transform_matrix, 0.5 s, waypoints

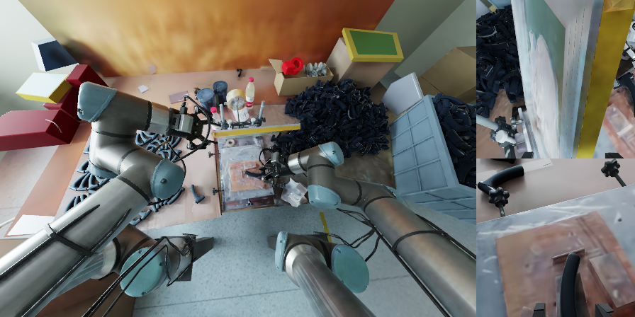R 341 -86 137, 11 57 -81, 98 -20 0, 42. L 416 105 347, 28 -67 -69, -81 22 -54, 57. Camera 106 29 741, 46 -1 -89, -1 -100 0
right matrix: 0.160 0.981 0.113 0.341 0.795 -0.196 0.575 -0.086 0.586 -0.002 -0.811 0.137; gripper: 0.042
left matrix: -0.520 -0.809 0.275 0.416 -0.704 0.223 -0.674 0.105 0.484 -0.544 -0.685 0.347; gripper: 0.057

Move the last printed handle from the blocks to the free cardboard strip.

right matrix: 0.161 0.980 0.116 0.346 0.792 -0.198 0.578 -0.064 0.589 -0.001 -0.808 0.115; gripper: 0.043
left matrix: -0.522 -0.807 0.276 0.408 -0.706 0.227 -0.670 0.121 0.478 -0.545 -0.689 0.358; gripper: 0.087
